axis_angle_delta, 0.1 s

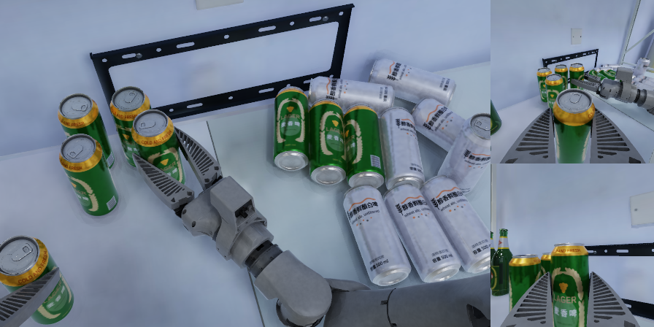R 533 228 125, 66 74 11, 75 -67 0, 70. L 283 345 187, 86 -32 -40, -34 -94 2, 70. Camera 24 36 826, 57 6 -82, 10 -100 0

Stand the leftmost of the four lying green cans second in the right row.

right position: -0.1 1.4 -0.6; rotation: -0.10 0.93 -0.35 0.5; gripper: 5.9
left position: 0.0 0.0 0.0; gripper: 3.0
